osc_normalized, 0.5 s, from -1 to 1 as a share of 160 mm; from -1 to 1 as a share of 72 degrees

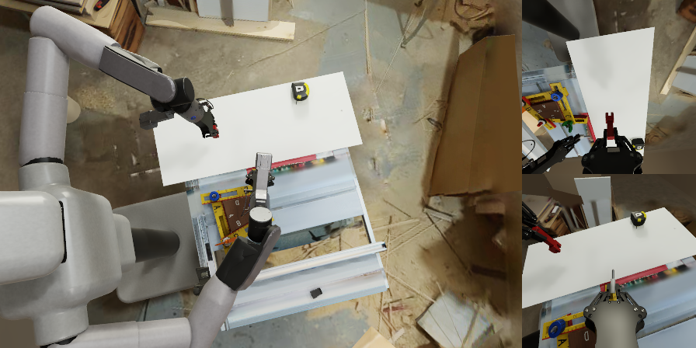R 505 127 86, 16 68 -72, 94 -32 -10, 11. L 395 271 161, 25 -4 -97, 13 99 -1, 16. Camera 460 -84 1135, 4 18 -98, 97 -23 0

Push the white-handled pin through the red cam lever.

[-0.211, -0.783, 0.111, 0.040, 0.047, 0.056, 1.00, 0.158, -0.808, 0.064, 0.001, -0.001, 0.000, 1.00]
